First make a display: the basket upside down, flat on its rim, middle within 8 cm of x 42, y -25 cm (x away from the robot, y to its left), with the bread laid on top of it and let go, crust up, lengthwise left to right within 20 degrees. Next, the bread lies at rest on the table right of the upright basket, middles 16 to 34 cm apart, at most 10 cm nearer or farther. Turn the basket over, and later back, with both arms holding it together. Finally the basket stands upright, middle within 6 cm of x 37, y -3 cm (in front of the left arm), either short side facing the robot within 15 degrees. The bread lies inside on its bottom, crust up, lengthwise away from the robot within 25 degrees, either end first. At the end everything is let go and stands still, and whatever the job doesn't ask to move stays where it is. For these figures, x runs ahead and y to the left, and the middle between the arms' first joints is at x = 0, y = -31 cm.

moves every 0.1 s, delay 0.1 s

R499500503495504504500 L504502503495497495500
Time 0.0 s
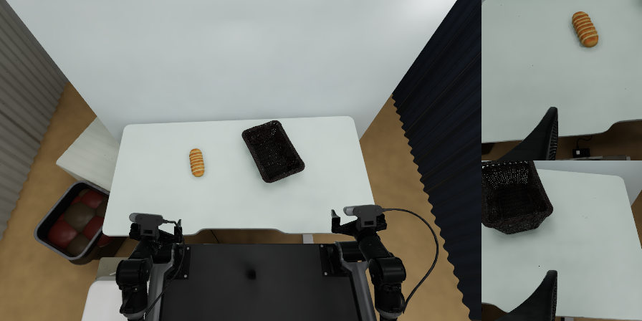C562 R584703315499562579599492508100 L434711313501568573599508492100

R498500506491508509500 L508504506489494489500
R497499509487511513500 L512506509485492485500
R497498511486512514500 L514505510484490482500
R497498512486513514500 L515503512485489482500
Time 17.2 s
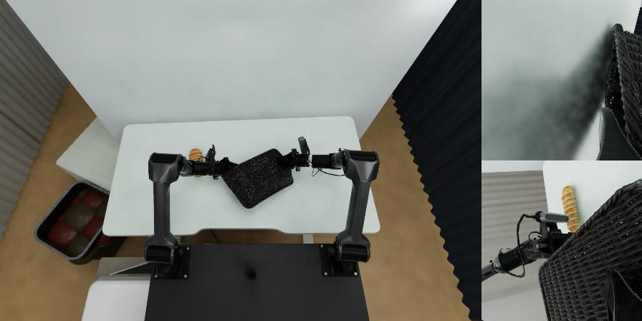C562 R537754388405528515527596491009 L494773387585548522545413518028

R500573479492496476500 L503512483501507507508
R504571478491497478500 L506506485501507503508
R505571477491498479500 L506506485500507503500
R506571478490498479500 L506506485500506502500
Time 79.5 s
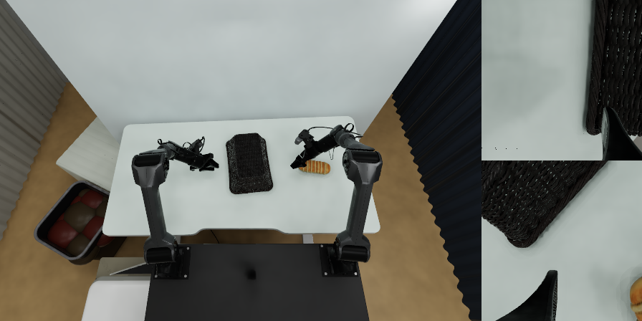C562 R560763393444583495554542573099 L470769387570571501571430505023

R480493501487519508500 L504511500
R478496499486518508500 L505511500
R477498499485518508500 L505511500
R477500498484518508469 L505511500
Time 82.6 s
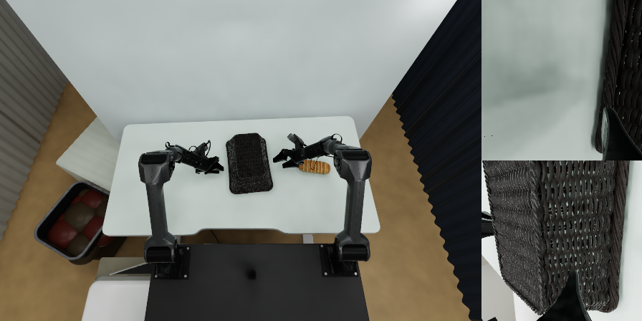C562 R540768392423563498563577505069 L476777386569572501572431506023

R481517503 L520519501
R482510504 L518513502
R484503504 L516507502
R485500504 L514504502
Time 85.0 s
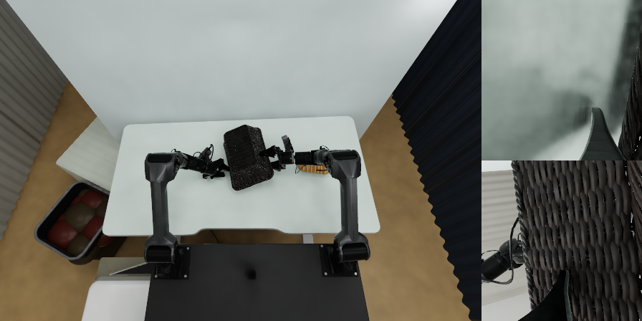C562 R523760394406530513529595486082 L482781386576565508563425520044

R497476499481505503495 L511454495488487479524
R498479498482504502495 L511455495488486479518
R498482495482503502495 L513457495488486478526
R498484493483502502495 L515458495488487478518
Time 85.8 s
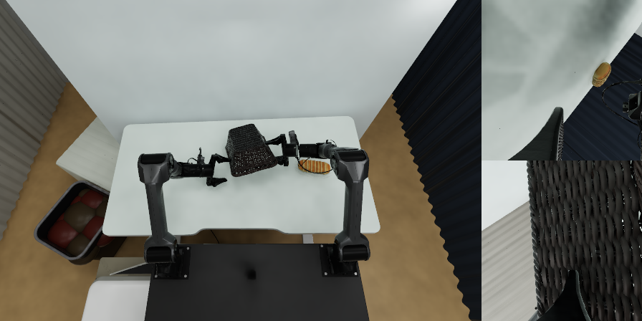C562 R526749398407532519516581443068 L486767383588543521523424561092

R494482491482501501495 L517453504485494481495
R492480494483501501495 L516453506485496483495
R491482496487500501495 L513458507489497487495
R490485496491499501495 L511465508493499490495
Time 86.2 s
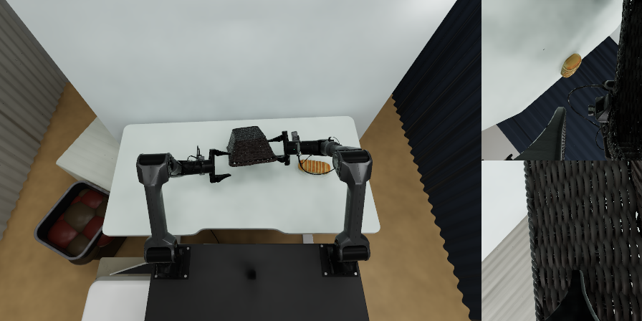C562 R527746398408534520510569428063 L488758385591534524505434575089

R490488495495497501495 L510469507497500492495
R489490494497496500495 L510472506499501493495
R489491493498496500508 L509473505500501494495
R489491493498496500500 L509474505501502494495
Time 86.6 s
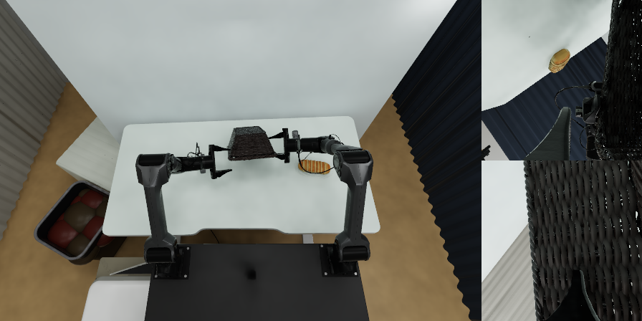C562 R527744400409535521506562422062 L489753388591532525498442581081

R489491493498496500500 L509474504501502495495
R490491493498495500500 L509474504501502495495
R490492492499495500500 L509476502502502495495
R490492492500495500500 L508481499502503496495
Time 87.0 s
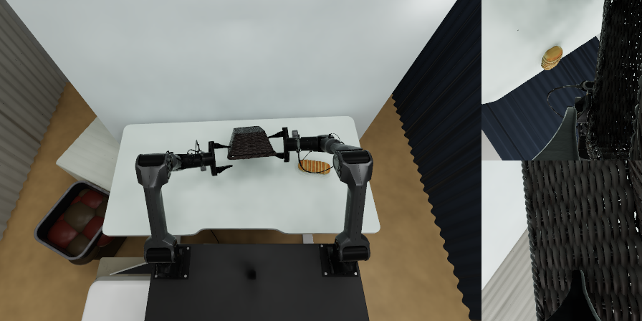C562 R527743400409536520505559420062 L489750390591531526495444583075

R491493492501495500500 L508484498503503496495
R491493492501495500500 L508484497503503496495
R491493492501495500500 L508485496503503497495
R491493493501495501500 L508485496503503497495
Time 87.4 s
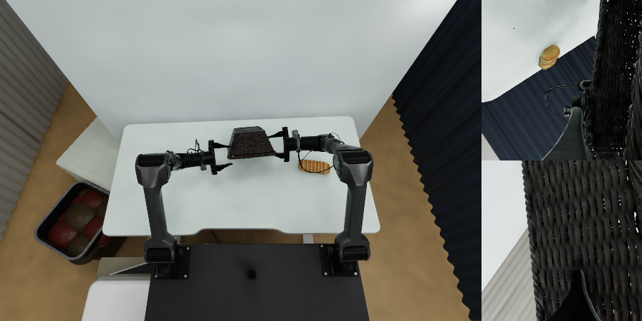C562 R527743400409537520505558419061 L489749391591530527494444583067

R491494493502495501500 L508487496502503497495
R492495494502496501500 L507489496502503497495
R492495494502496501500 L507490495502503497495
R492496494501496501500 L507491495502503497495
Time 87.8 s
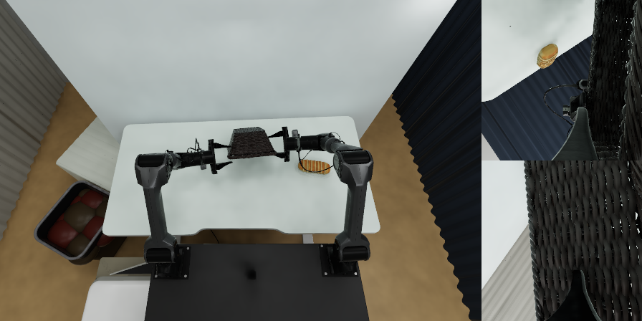C562 R527742400409537519507558419061 L489748392592530527494444582059

R492496495501497501500 L507493495501503498495
R493497495501497502500 L506495496501503498495
R493497495501497502500 L506495496501503498495
R493497495501497502500 L506496496501503499495
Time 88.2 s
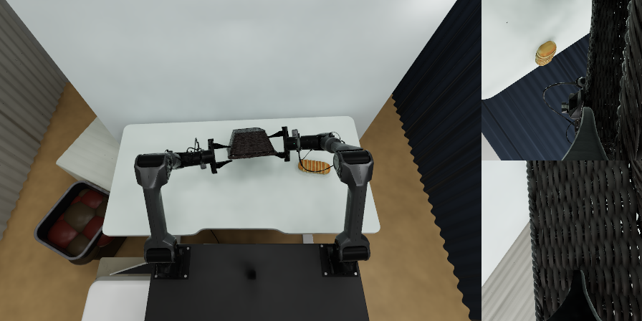C562 R527742400409538519508558419061 L489747392592529527494443582052

R493497495501497502500 L506497496501502499495
R493497495 L506498496501502499495
R493497495 L506498496501502499495
R493497495 L506498496501502499495
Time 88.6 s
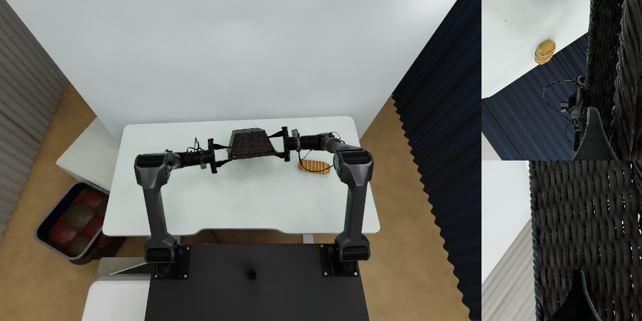C562 R527742400409538519508559420061 L489746392592528527493443582045

R493497495 L506499496500502500495
R493497496 L506499496500502500495
R494497496 L506499496500502500495
R493497496 L506499496500502499495
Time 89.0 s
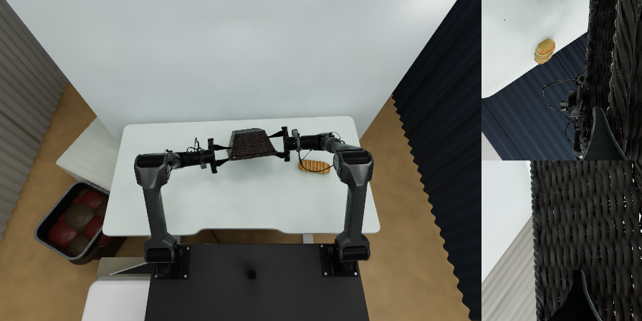C562 R527742400409537518508559420061 L490746392592528527494443582039

R494498496 L505500497500502500495
R494498496 L505500497500502500495
R494498496 L505500497500502500508
R494498496 L505500497
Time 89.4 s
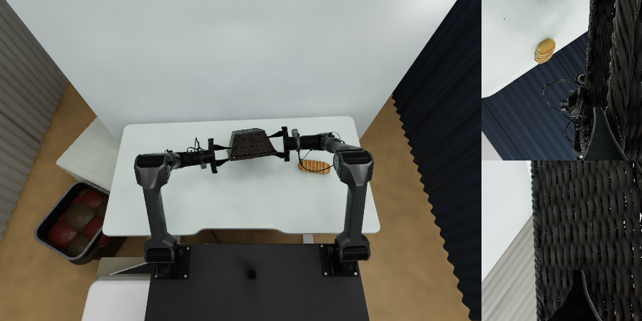C562 R527742399409537518508560420061 L490746391592528527494443582038

R494498496 L505500497
R494498496 L505500497
R494498496 L505500497
R495491492493502502500 L503492493494499499500
R496484489487505502500 L501483490488496498500
R495480490481508502500 L502478491482493497500
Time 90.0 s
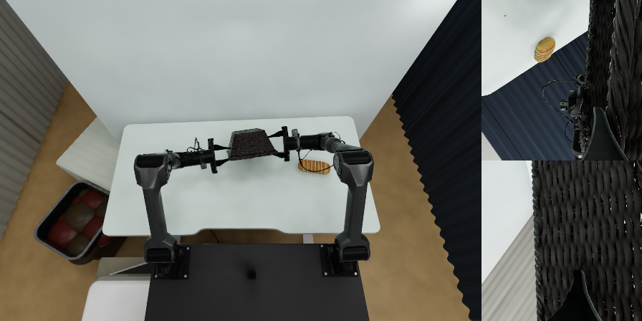C562 R526740399409537519507557418061 L490744390592528527492445583038

R495481494478509502500 L502479496479491497500
R495485496476510502500 L502483500478490497500
R495487496475510503500 L500485503477489497500
R494488496475509504500 L499487506476489497500
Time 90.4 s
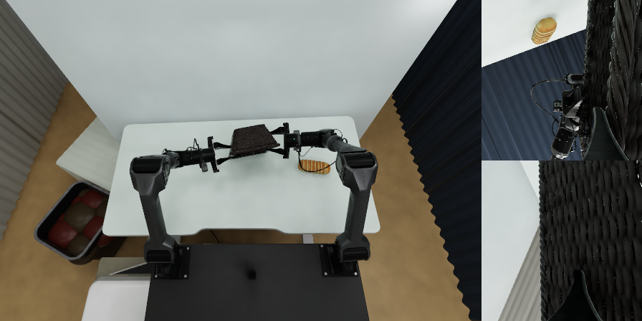C562 R526733398410539521495538408061 L492736387592529527484465592038

R494488496476508504500 L498489507476489497500
R494489496476508505500 L497492508475490497500
R494489497476508506500 L497493509475490497500
R494492497476508506500 L496497511475490497500
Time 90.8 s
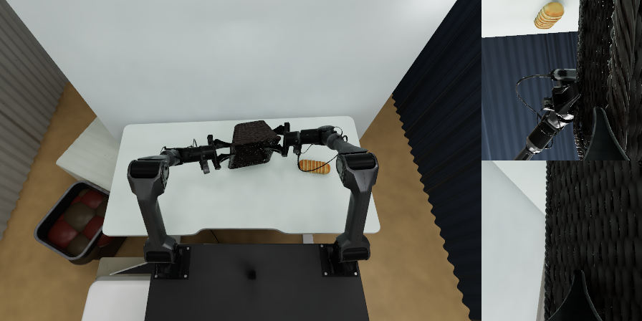C562 R525731398411541521483513402061 L493730387592530526476490597038

R494495497476508506500 L496501512476489498500
R495499497476508507500 L496507512476490497500
R495503497475508509500 L497512512475490497500
R496507497475507510500 L497516512475491496500
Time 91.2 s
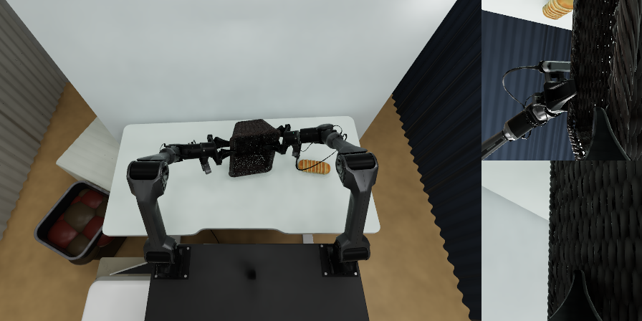C562 R525731398412542520473488404061 L493727388592531524470516594037

R497509497475507511500 L498521510474493494500
R498505497475507512500 L499520508474494493500
R498499498475507513500 L499516506474495492500
R499495499474507513500 L499516505473496492500
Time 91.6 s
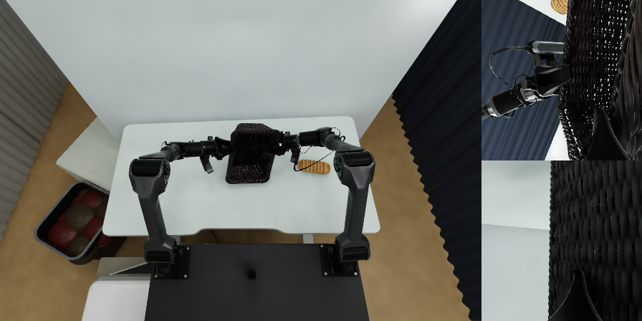C562 R525737396410542516467463413061 L494728390593530522467540586037

R500495500474508513500 L499518504472496493500
R500499501474509512500 L500523503471496494500
R500504501474509510500 L500526503471495495500
R500509501474509509500 L501530503471495495500
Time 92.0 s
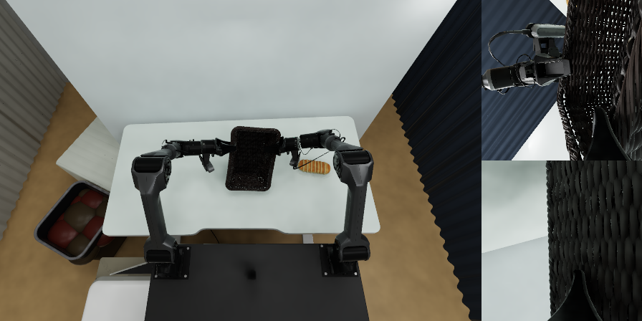C562 R525739395409538513465442426061 L494730391595527518469560574037

R500513502474510509500 L501533503471495495500
R500518502474510509500 L502537502470495496500
R501521502473510509500 L502539502470495496500
R501524502473510509500 L502541501470495496500
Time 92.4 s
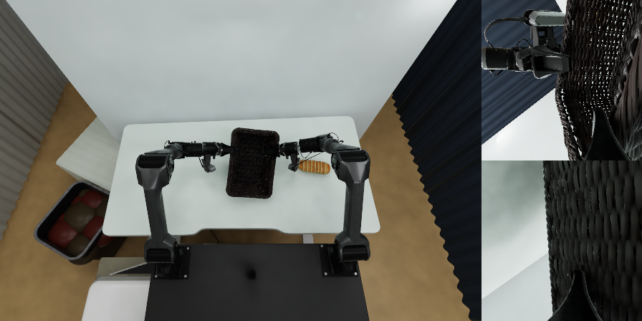C562 R525747393408538510463422450061 L494738393595527514469580551037

R501525503473511508500 L502543501471495496500
R502526503475511507500 L501546500472495497500
R502524504478510507500 L500547499474494499500
R502513506485508506500 L500537497481495500500
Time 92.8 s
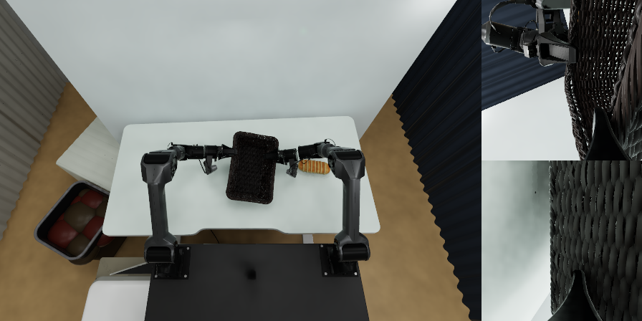C562 R526758391407537508462411475061 L495747394596525512472592527037

R503510508487508506500 L499535497483496500514
R504508510488508505500 L498534498485496501500
R504508510489508505500 L498535498485495501495
R504506510490508505514 L497533497487496501495
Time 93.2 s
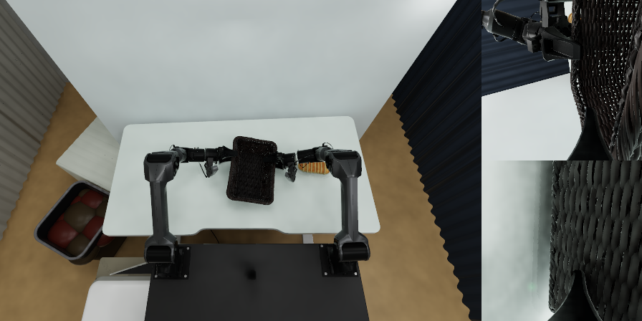C562 R526765390407536507463408488061 L495754394596525511473595515047

R505504510492508505500 L497531497489497501495
R506502511494507504495 L497526498491497502500
R507503511495507503495 L497524498492497502500
R507504511495507503495 L497524497492497502500
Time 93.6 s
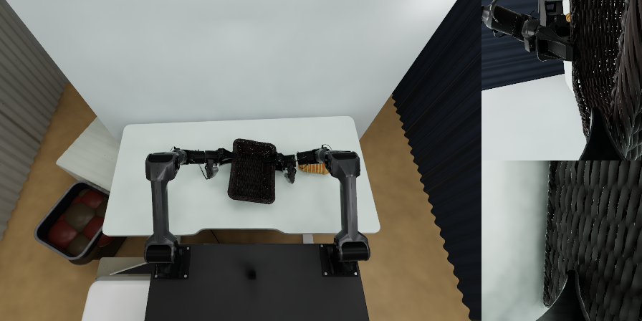C562 R525767390406535506465407494068 L494757394596525511474596510041

R509499511495506503516 L494521497492497502520
R512498510496506502516 L492518496492497502520
R512499510496507501509 L493517496493498502511
R513503510496507500500 L493517497493498502500
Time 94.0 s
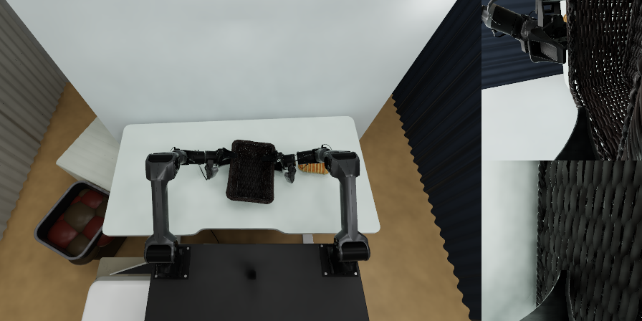C562 R525765390405532505468406494082 L494758394596525511474596509059

R513504511496507500500 L492517497493497502500
R513503511496507500500 L493516497493497502500
R513503511496507500500 L493517497493497502500
R513503511496507500500 L492517498493497502500
R512503510497507500500 L493515498494497502500
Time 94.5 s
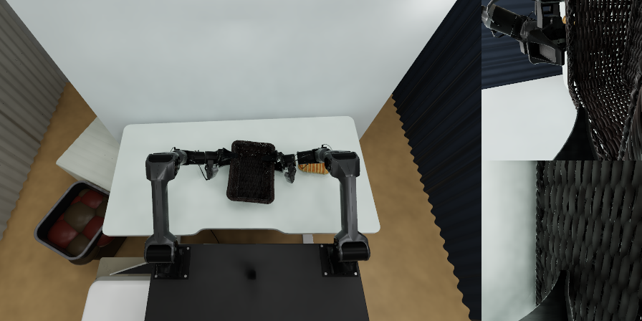C562 R525765390405532505468405495082 L494759394596525511474596508060

R510504508499505499500 L493511500496498502500
R508504506499504499500 L493506502499498502500
R506505503 L494503504
R504505502 L494503505
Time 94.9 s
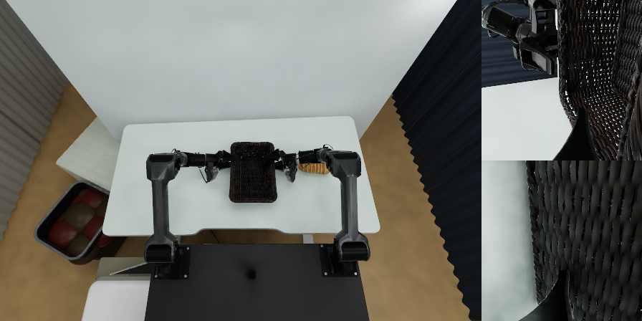C562 R527765392405531509469405498082 L494762392596526509474596503060

R503504501 L496502504
R501504499 L497502503
R500503499
R500502499
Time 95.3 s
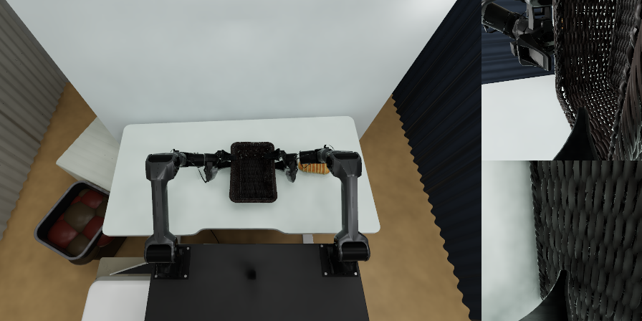C562 R527765393406532510468405500082 L493762393596527511472596503060

hold
hold
hold
R510489499503499498518 L489494500502502501500
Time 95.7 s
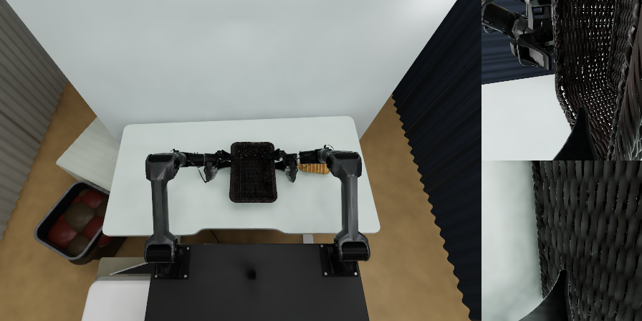C562 R528766393406532510468405500082 L493762393596527511472596503060

R520478499506498497518 L478489500505503503500
R524473500507497496509 L474487500506504503500
R522477501511492493500 L480485501511508504500
R518484499513488490500 L489487499515512505500
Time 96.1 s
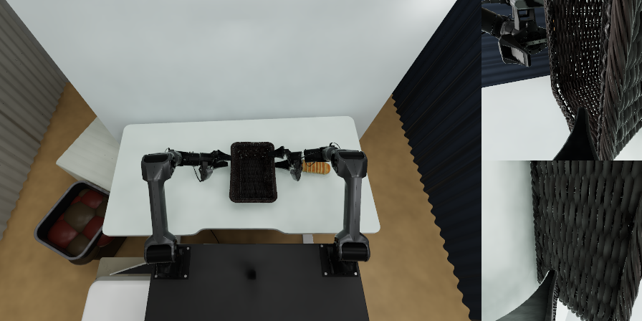C562 R533761393407535511464407496099 L486762393595531510468595507060

R516491498514484487500 L496487497519516507500
R518493499515483486500 L497487497521517507500
R520496501515483485500 L496487497521517507500
R521497501514484484500 L497488497521517506500
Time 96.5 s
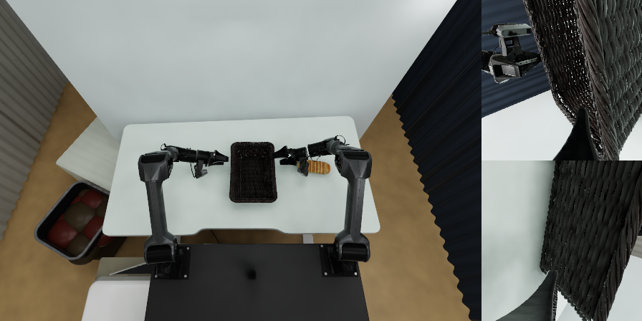C562 R538760392411546501455413478099 L483761392593538502463588529060

R522498501514484484500 L497488497520517506500
R523499501514484483500 L497488497520518506500
R524500502514484483500 L498488497520518506500
R525500503514485482500 L498488496520518506500
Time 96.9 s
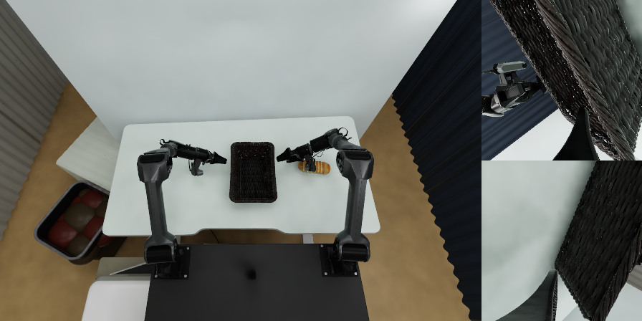C562 R545760391421560493447425460099 L481761391589545495464577553060

R525501503513485482500 L499488495520519506500
R525501504513485481500 L499488496520519506500
R526501504511484481500 L498488496520519505500
R526501504510483480500 L498488497520519505500
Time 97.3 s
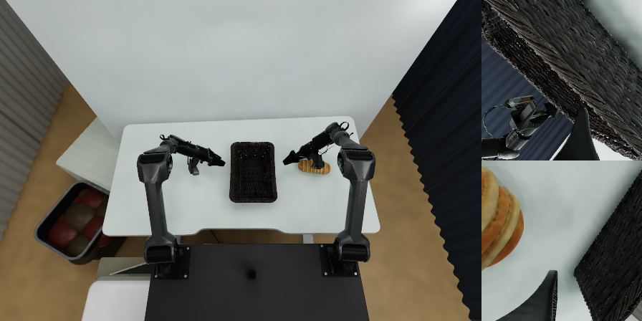C562 R553762391435575489442441444099 L479760389584553489471562573060

R526501504509482481500 L498489497520520505500
R526501503508482482500 L498489497520520505500
R525501503507480484500 L498489497519520505500
R523500502507478485500 L498489497519520504500
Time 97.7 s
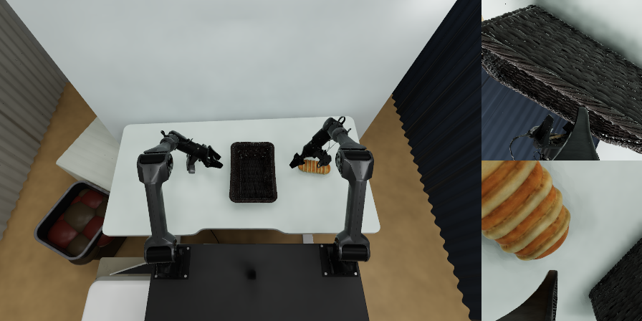C562 R562765391453587485443457430099 L477759387578561484484544588060

R522500502506477486500 L498489497519521504500
R522502500506477486500 L498489497518521504500
R522503500507478486500 L498489497518521504500
R523504501509479486500 L498489497518522504500
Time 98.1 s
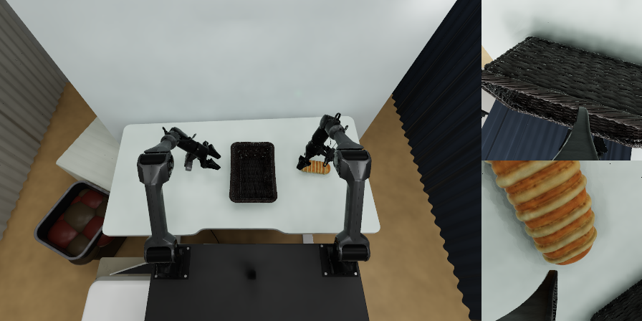C562 R568766391470594482455469416099 L475759386571568480502526596060

R523503503511479486500 L498489497517522503500
R522501505512479486500 L497489497517523503500
R515498506510485490500 L499490498512516502500
R514498506509486491500 L499490498511515502500
